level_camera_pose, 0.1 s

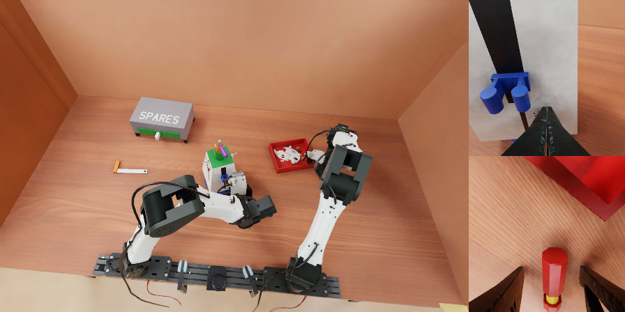R 400 906 504, 12 99 -11, 69 0 73, 52. L 10 833 435, -24 36 90, 97 4 25, 0. Camera 920, 2 83 55, 100 -2 0
R600727376512599489569500573052 L502708359476536590597504525000

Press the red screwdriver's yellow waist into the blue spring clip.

L505705354475534591597500526000
